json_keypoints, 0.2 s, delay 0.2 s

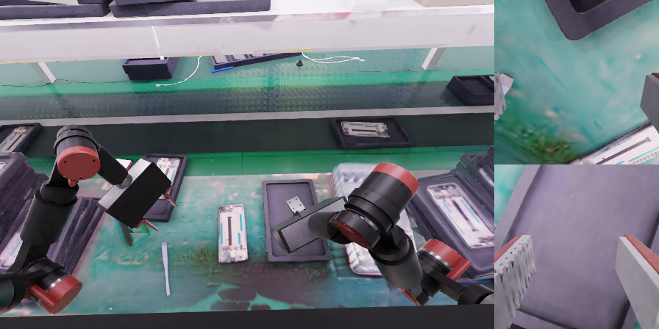R 368 -104 100, 48 6 -88, 39 -91 14, 42. L 417 239 66, 1 -23 -97, 83 -54 14, 70. Base. Head 0 50. Camera 106 1 627, 65 1 -76, -2 -100 -3
{"right": {"points": [310.5, -111.7, 205.4, 356.1, -75.7, 95.9, 380.0, -132.2, 104.9]}, "left": {"points": [415.5, 267.3, 182.2, 454.0, 215.1, 71.7, 379.6, 263.6, 59.3]}, "base": [0.0, 0.0, 0.000], "head": [0.000, 0.871]}

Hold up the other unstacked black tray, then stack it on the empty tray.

{"right": {"points": [310.7, -111.5, 205.3, 356.2, -75.8, 95.7, 380.0, -132.1, 104.7]}, "left": {"points": [428.2, 311.2, 185.2, 472.9, 294.1, 66.4, 385.0, 312.9, 64.6]}, "base": [-0.1, 0.0, 0.001]}
